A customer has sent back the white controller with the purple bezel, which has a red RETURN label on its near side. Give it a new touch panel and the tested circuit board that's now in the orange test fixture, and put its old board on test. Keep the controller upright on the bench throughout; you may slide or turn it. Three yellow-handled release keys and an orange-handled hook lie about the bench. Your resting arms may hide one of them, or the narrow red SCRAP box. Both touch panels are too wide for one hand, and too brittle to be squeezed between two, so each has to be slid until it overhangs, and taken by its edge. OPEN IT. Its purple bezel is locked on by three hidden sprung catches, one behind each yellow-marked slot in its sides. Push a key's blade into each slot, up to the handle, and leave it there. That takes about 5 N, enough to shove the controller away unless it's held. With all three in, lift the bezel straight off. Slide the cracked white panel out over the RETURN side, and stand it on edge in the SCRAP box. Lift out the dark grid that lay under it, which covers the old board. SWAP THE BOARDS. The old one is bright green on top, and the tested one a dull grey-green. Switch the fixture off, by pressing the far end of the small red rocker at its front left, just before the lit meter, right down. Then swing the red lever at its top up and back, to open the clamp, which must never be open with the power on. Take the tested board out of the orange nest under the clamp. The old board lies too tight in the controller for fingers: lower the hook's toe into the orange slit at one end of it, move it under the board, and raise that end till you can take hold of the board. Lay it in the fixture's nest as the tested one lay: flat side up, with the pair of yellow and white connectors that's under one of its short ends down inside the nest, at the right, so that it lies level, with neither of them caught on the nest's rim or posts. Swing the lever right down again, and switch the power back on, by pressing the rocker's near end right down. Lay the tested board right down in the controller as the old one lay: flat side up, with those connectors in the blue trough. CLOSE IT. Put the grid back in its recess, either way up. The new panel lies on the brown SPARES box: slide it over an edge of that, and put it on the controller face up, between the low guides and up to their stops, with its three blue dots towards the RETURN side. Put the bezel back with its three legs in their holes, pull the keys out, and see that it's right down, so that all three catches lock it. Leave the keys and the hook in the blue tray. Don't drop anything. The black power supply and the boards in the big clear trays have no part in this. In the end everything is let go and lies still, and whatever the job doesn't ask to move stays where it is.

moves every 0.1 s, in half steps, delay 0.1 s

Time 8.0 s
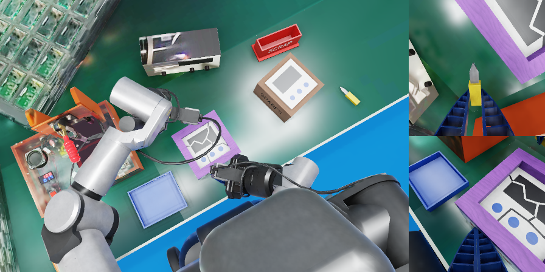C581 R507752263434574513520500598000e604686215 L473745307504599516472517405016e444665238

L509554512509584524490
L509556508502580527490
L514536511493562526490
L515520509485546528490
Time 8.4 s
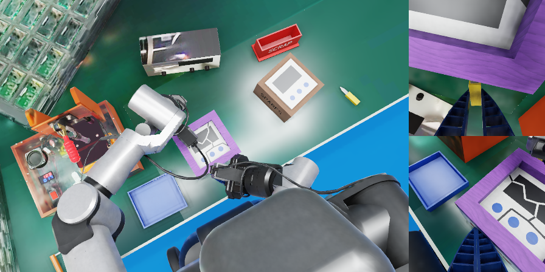C581 R507752263434574513520500598000e604686215 L475756309496598518422508437016e450665240

L511506509492524516490
L502500504498504503490
L494502499
hold
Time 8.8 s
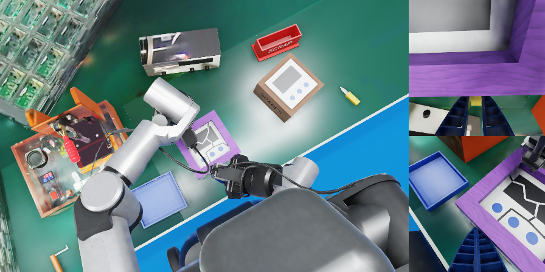C581 R507752263434574513520500598000e604686215 L477756310491599515416500446016e457664244

hold
hold
L500500496
L501500494
L502502492
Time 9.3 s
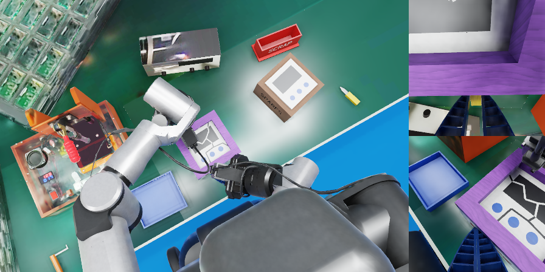C581 R507752263434574513520500598000e604686215 L477756310491599515416501446016e457664244

L502504489
L502502489
L502502489
L502502492
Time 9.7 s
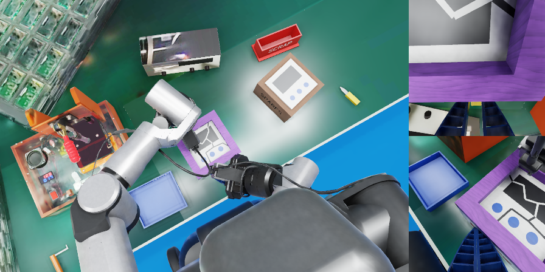C581 R507752263434574513520500598000e604686215 L478756308491599515416501445016e455665244

L504504490
L505504489
L506504487e492490502
L508504484e492490502
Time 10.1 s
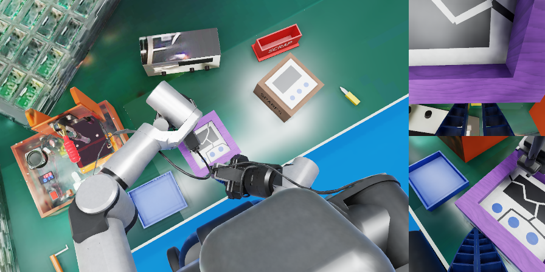C581 R507752263435575513519500598000e604686215 L478756308491598516417501445016e454664243

L509504485
R498498503 L512504484
R497498505 L515504483
R497496505 L516506482
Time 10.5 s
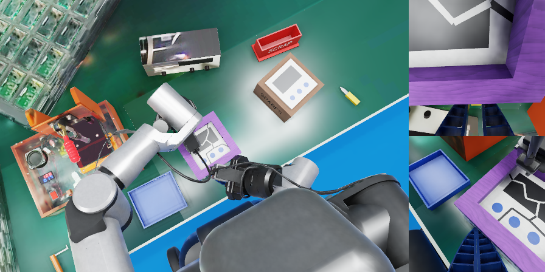C581 R507753262435575512519501598000e604686215 L478755307490598516416500445016e453663243

R496494507 L500500500500500500490
R498494508
R498494508
R498494508
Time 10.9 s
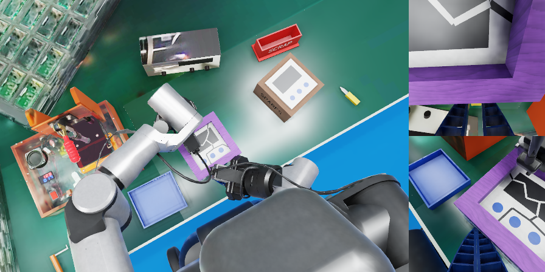C581 R507753262435575512519501598000e604686215 L478755307490598516416500445016e453663243

R496494507
R496494507 L500502500
R498496508 L497504501
R496496507 L496504502498498499490
R497496505 L495506501
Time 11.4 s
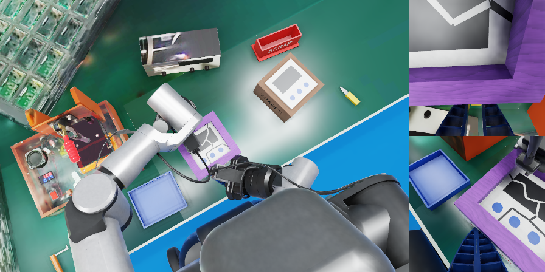C581 R507752262435575513519500598000e604686215 L478756307490598515417500445016e453663244

R498496503 L493506503
R498496503 L493506503498498499490
R498498503 L498504499
L500502496
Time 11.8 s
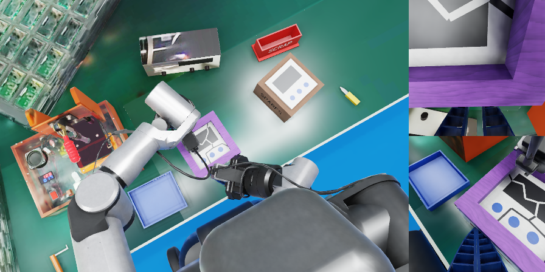C581 R507752263435574513519500598000e604686215 L477757307491599514417500444016e454663244

L502500492
L501500491
L500502493
L500502493
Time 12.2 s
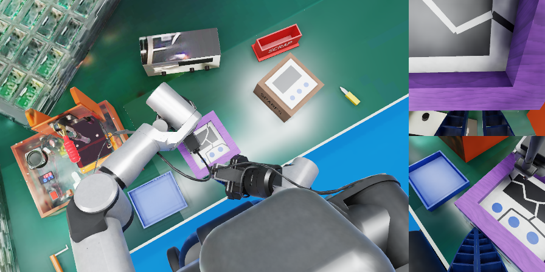C581 R507752263434574513519500598000e604686215 L478756306491599514417501444016e454664243

L500502493
L501502491
L501502491e492490502
L499502495e493490503
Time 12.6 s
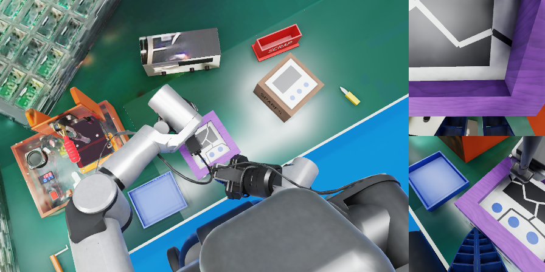C581 R506752263434574513520500598000e604686215 L480757305491599514417501444016e453663243

L498500496
L500500493
L501500491
L502502489
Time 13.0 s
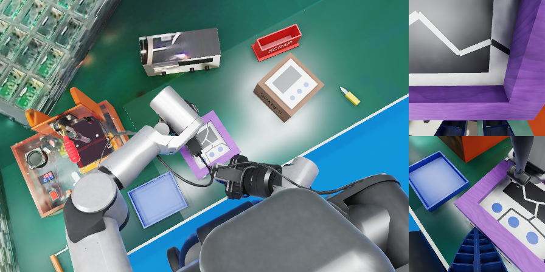C581 R506752263434574513520500598000e604686215 L480756304491599515417501444016e452662243

L500502493
L501502491
L502502489
L503502488
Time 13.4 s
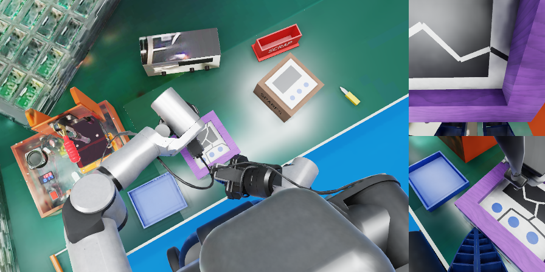C581 R506752263434574513520500598000e604686215 L480756303491598515417501444016e452662243

L505502489
L502502492
L502502492
L504502490
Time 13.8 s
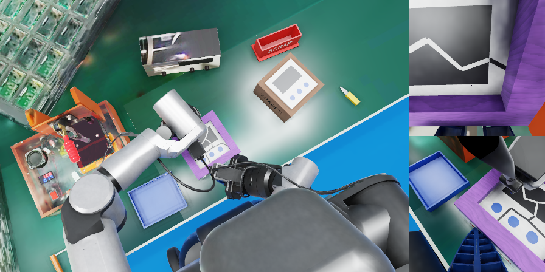C581 R506752263434574513520500598000e604686215 L481756301491598515417500444016e451663243

L505502489
L504504490
L504504490
L506504487e496492502
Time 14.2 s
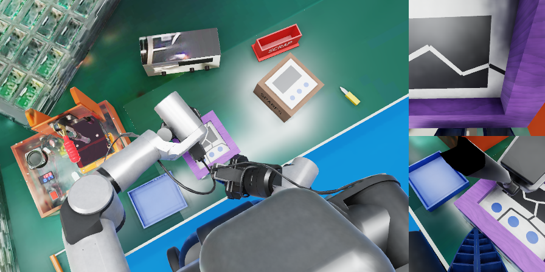C581 R507752263434574513520500598000e604686215 L482756301490598515417500444016e451662243

L508504486e496490502
L510504483
L511504481
L512504484
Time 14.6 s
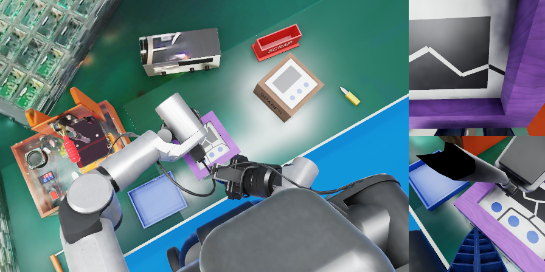C581 R507752262435575513519500598000e604686215 L481756300489598516418500443016e450661243

R498496503 L514504485
R498496503 L514504485
R498496503 L500500500500500500490
R498496503
